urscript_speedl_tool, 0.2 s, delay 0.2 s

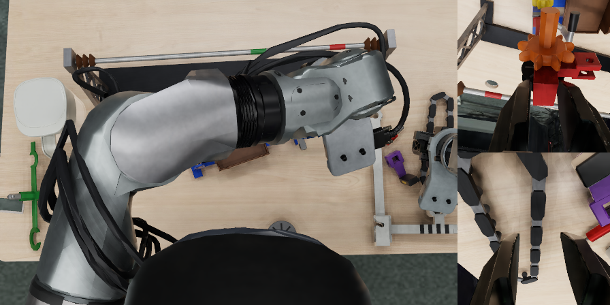R 314 796 159, 5 97 26, -98 -1 20, 32. L 97 588 184, -8 96 26, -95 1 -31, 20. Camera 821, 0 98 18, 100 0 0

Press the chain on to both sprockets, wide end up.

speedl(in_tool([-0.002, -0.003, 0.015, 0.00, 0.00, 0.00]), a=5) # right
rq_move(154) # right
speedl(in_tool([0.000, 0.000, 0.000, 0.00, 0.00, 0.00]), a=5) # left
rq_move(255) # left
